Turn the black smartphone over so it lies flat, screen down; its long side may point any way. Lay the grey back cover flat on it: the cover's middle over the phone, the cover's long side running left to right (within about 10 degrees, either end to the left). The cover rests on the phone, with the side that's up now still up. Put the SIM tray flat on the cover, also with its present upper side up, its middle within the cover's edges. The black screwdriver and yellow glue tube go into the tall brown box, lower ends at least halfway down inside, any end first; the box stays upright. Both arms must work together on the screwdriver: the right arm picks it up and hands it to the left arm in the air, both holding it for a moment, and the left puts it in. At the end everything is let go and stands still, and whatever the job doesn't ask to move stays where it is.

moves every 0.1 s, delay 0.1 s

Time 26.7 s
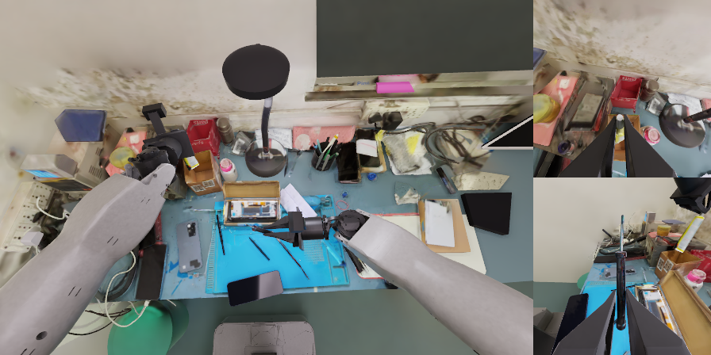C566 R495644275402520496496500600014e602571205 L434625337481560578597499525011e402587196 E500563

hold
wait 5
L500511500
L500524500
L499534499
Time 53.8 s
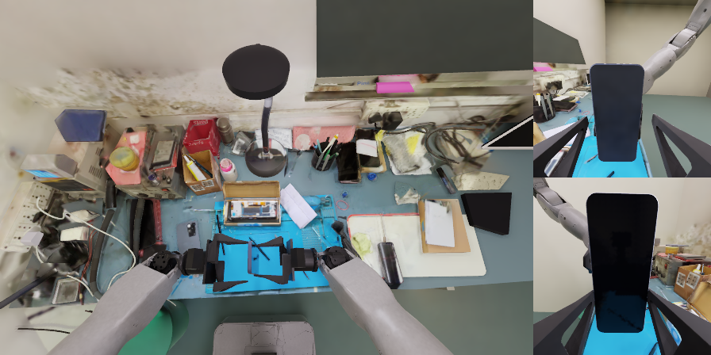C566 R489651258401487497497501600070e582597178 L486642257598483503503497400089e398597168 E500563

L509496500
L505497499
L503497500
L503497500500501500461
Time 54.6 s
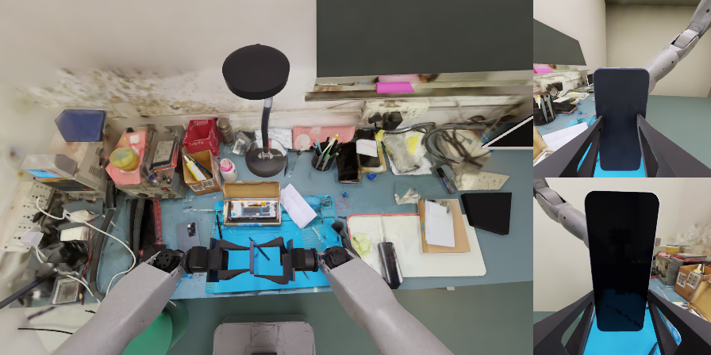C566 R489651258401487497497501600070e582597178 L488641257598483503503497400048e399597168 E500563

R499498499 L502497500
R499498499 L501497500
R499498499 L501497500
L501498500
L501498500
L501498500
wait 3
L500499500500501500537
L500499500500501500537
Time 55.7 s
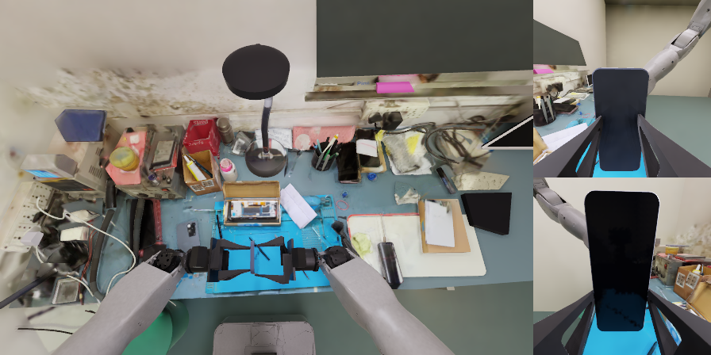C566 R489651259401487499498501600070e582597178 L488641257598482502502497400062e399597168 E500563

R500499498 L500499501499499500524
R499499496 L500499502499499500506
R499499496
R499500496 L499499502
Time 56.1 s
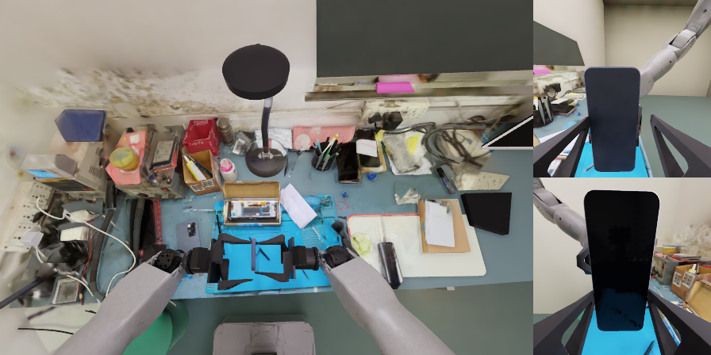C566 R489651259401487499499501600070e582597178 L489641256598482502501497400084e400598168 E500563

R499499497
R499499498 L501499501
R499499498 L503498501501499501500
R499499498 L504498501
L504497499
R504498506 L501498499
R505499506
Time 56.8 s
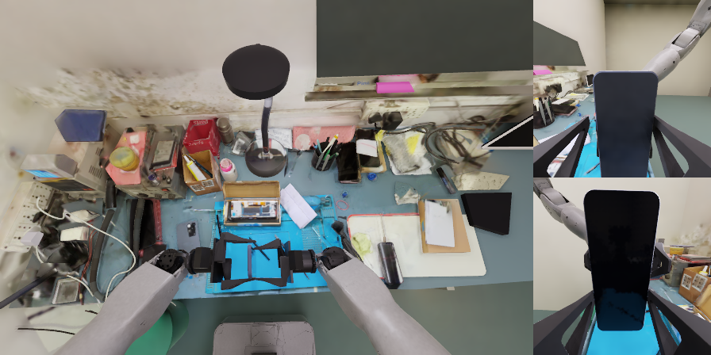C566 R487651256401487495495501600070e581597178 L491640257598483503502498400085e400598168 E500563

R504499504 L498499500
R503499503 L497500500
R502499502 L497499500
L498499500
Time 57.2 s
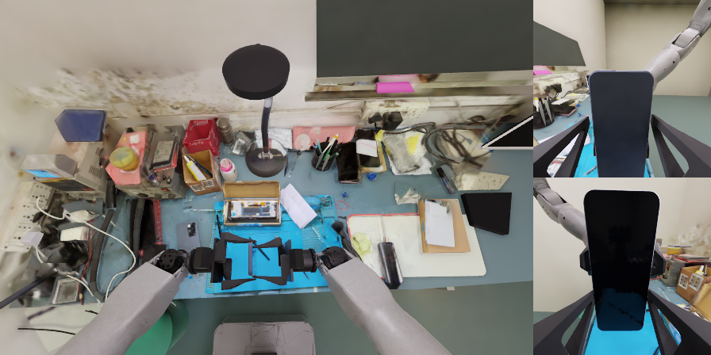C566 R488651257401486496496501600070e581597178 L491640257598483503502498400085e400598168 E500563

hold
hold
R500498500
R500498500
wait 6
L498499500
L497499500
L498499500500500500465
L499499500500500500465
L499499500501500500478
L499499500500500500480
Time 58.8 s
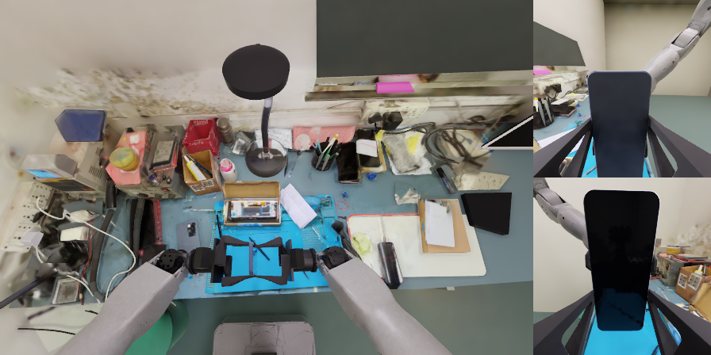C566 R488651257401486496496501600070e581597178 L491640257598483503502498400070e400598168 E500563

L499499500500500500480
L499499500500500500480
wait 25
R500499500500500500521 L500498500
R500499500500500500521
R500499500500500500518
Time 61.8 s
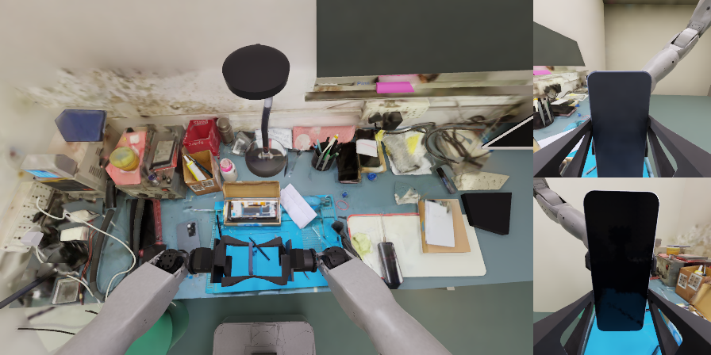C566 R488650257401486497497500600087e581597178 L490641256599483502501498400070e400598168 E500563

L501498502
L502497501
L502497501
L501497500
L501497501
L501497500
R513499500500500499500 L501498500
R527499500
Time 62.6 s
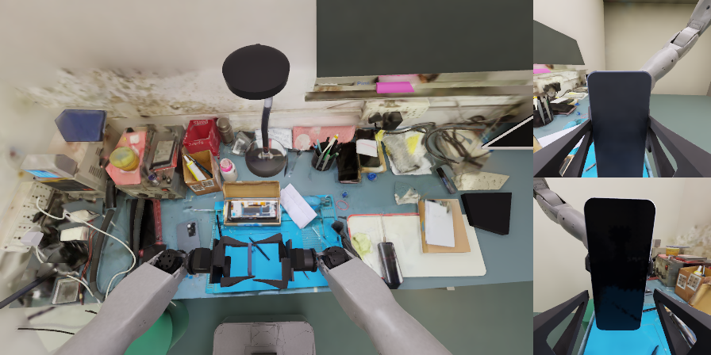C566 R488650257401486497497500600089e583596178 L490641256599483502502497400070e399597168 E500563

R539499501500500495500 L492500500500500502490
R544499502500501491500 L484501500500500503490
R539499499500500491500e527489488 L481502500500500504490
R538498498500500488500e529487487 L484509499500500510490
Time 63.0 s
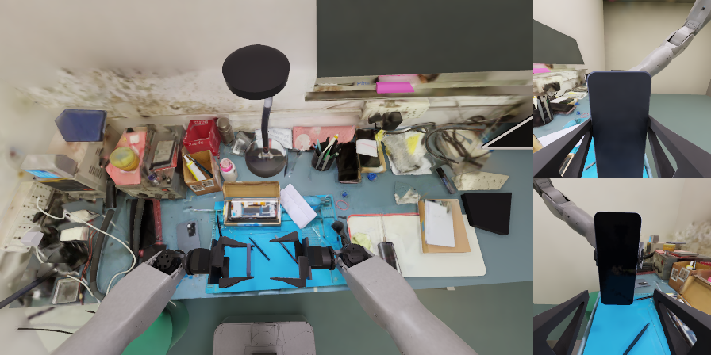C566 R504649259400495497497499600089e592592176 L487641256599486502502497400070e397596167 E500563

R536499497500500484500 L491513498501500515490
R523498493500499488500 L496509497501501511490
R531498498500500488500 L497509497500501512490
R536499499499500484500 L497513498500500516490
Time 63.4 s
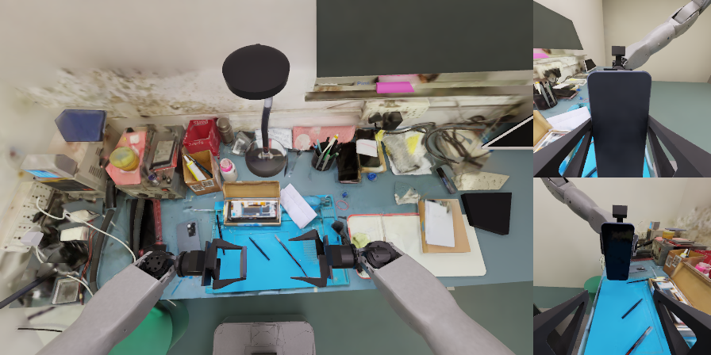C566 R515649260401513497497500600089e603587174 L484647255600503503503497400070e391594166 E500563

R525497497500499488500 L498506500501500512490
R524496499500500491500 L496507500501501512490
R523499500500501491500 L495515499501500517490
R512498499500500494500 L495515499501501520490
